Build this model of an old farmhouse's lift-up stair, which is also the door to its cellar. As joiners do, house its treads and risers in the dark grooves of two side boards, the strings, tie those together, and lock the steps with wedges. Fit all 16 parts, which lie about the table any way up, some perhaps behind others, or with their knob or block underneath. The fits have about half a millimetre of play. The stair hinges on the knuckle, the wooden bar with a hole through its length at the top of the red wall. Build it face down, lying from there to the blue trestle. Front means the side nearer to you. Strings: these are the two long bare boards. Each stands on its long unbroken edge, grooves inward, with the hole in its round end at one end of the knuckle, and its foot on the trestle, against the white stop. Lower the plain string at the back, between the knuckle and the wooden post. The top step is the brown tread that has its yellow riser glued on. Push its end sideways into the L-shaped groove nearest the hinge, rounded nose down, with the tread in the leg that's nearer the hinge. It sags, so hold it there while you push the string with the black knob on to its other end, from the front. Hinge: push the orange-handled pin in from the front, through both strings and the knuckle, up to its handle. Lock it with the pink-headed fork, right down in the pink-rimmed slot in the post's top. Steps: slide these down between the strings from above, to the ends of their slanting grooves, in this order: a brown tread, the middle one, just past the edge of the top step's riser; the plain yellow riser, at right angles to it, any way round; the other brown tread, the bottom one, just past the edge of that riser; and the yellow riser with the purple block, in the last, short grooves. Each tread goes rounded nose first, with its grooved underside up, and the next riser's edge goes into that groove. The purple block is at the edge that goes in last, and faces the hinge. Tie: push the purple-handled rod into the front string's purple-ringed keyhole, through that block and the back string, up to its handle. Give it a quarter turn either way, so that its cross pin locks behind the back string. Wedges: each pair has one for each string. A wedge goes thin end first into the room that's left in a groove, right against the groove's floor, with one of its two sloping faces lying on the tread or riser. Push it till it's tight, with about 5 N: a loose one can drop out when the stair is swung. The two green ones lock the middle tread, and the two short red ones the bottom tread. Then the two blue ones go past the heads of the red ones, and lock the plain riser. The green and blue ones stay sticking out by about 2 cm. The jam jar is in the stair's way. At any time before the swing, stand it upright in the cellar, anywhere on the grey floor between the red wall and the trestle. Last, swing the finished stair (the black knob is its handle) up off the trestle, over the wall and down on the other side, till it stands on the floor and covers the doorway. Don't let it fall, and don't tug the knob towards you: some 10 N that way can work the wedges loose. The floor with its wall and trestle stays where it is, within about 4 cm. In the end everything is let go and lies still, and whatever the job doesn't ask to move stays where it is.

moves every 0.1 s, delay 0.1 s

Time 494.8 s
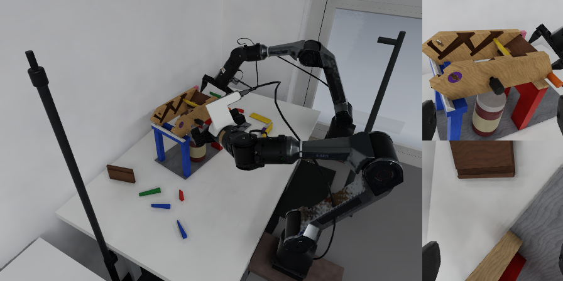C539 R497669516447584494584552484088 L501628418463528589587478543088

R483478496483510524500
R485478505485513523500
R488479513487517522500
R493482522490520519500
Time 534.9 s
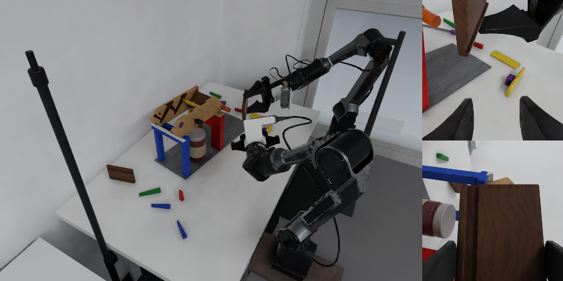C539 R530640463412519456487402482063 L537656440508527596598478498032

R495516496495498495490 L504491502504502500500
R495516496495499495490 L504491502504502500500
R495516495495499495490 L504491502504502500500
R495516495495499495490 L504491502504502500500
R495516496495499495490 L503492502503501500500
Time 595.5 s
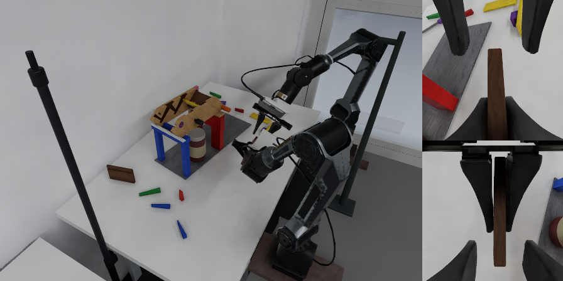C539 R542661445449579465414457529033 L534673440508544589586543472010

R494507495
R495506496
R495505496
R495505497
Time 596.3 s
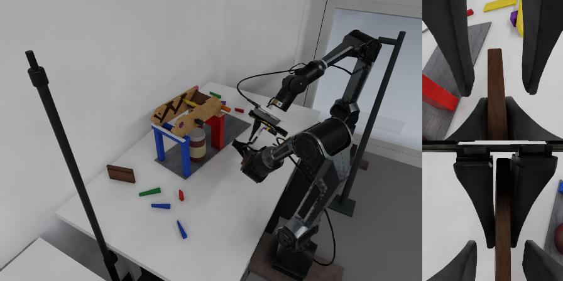C539 R539666443450579466414458528033 L534673440508544590586543472010

R497498498
R498497499
R498497499
R498497499
R498497499
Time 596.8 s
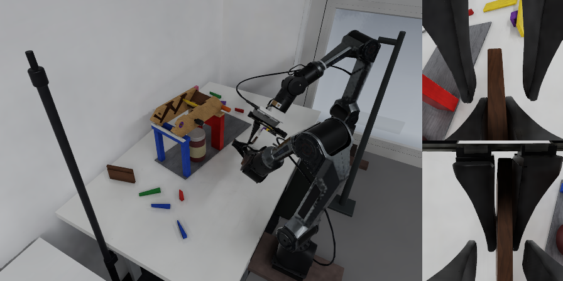C539 R539667442450579465414458528033 L534673440508544589586543472010

R498497499
R498497499
R499497499
R499498499
R499498499
R499498499
R499498499
R499498499
R499498500
R499498499
R499498499
R498497499
R497495498498502500500
R497496498498502500468
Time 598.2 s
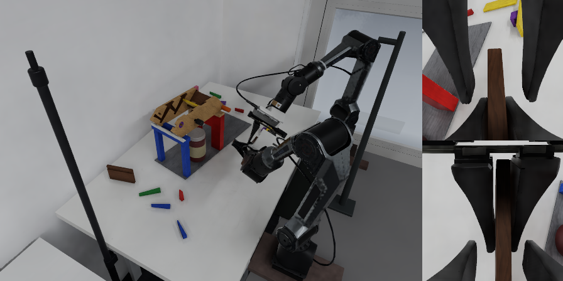C539 R538667442449579465414458529033 L534673440508544590586543472010

R497496498498501500468
R498496499499501501482
R499496499499501501492
R498496499498501500492
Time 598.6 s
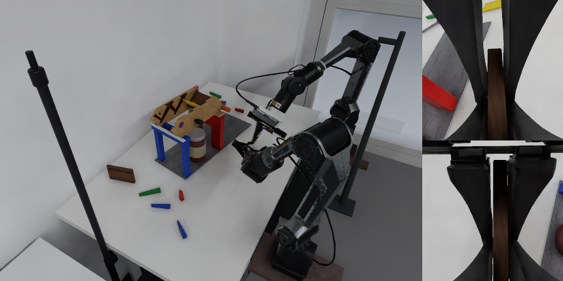C539 R538666442449579465414458529009 L534673440508544589586543471010

R498496499499501500492
R498496499
R499496498
R499496499
R498496499
R498496499
R499496499
R499496499
R498496499
R498496499
R498496499
R499496499
R499496499
R499496499
R499496499 L500499500500500500514
R498496499 L500500500500500500513
R499496499 L500499500500500500510
R499497499
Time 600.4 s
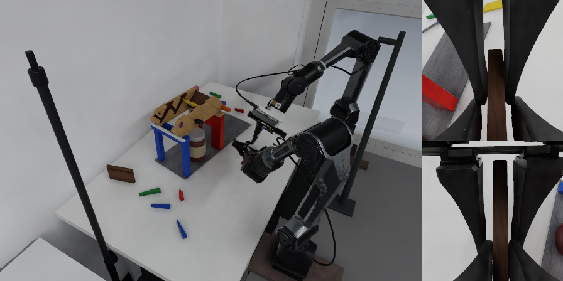C539 R538666442449579465414458530009 L534673440508544590586542472021

R499497499
R499497499
R499497499 L500499495
R499497499 L499497491
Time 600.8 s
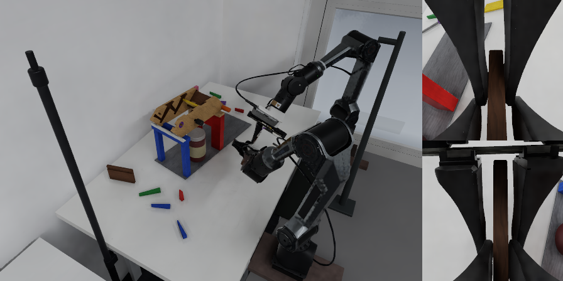C539 R538666442449579465415458531009 L534673440507544590586542472021

R499497499 L500495487
R500497499 L502497485
L504497483
L504497483
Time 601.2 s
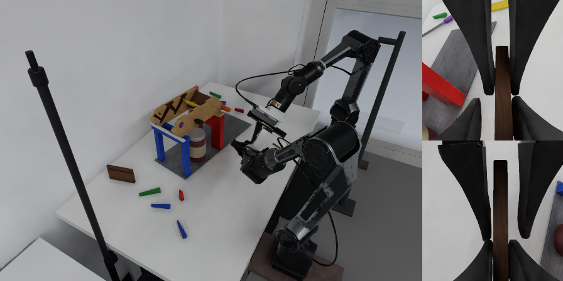C539 R538666442449578465415458531009 L532670437506543590586544473021

L504498485
L504501490
L504503491
L503503491
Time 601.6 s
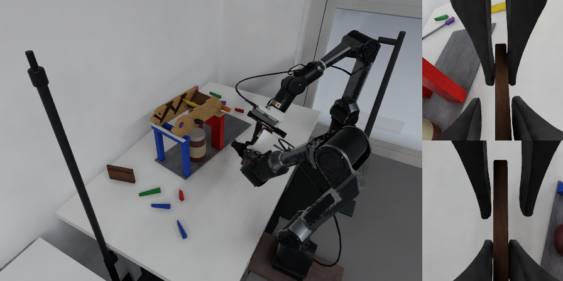C539 R538666442449579465415458531009 L532668433507543590585544473021

L503502490
L502502490
L502503489
L502504492
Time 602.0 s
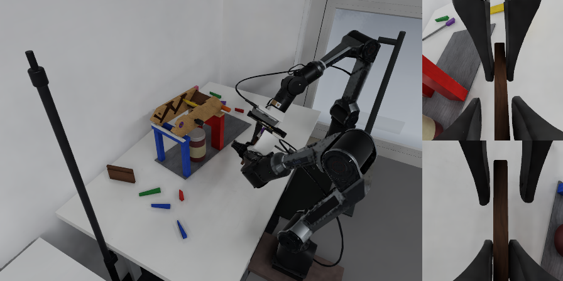C539 R538666442449579465415458531009 L532666431507542590585545473021

L503506495
L502506497
L502507498
L502507498
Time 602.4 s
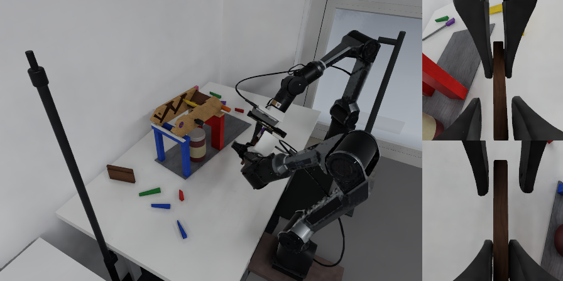C539 R538666442449579465415458531010 L532666430507543590585544472021

L502507498
L501507498
L501506498
L501505499
L500505499
L500505499
L500505499
L501505499
L501505499
L500505499
L500505499
L500505499
L500504499
R495493500496503501492 L490501500500496501540
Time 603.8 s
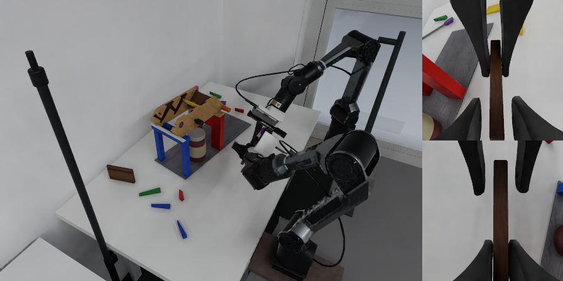C539 R538666442449579465415458531010 L532666429507543590585544472021

R490485500493507501492 L480498502501492503540
R484476501489511501492 L467493502502486506540
R480469503485515501492 L456489501503482508534
R485477504489512501492 L464491500502486507521
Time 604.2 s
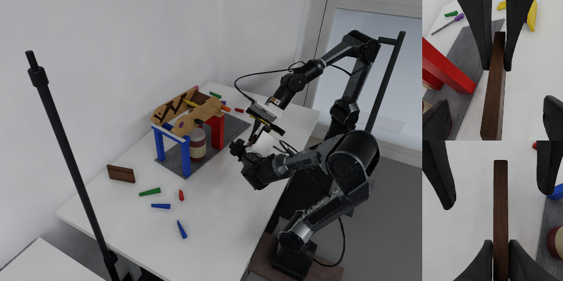C539 R534660441445575463418460540010 L526665430497541591586548482080

R485476504488512501492 L462490498502485507508
R484473504487513501492 L459488497502484507500
R485475505488512501492 L463489497502485507500
R484471506486513501492 L460488494501484507500
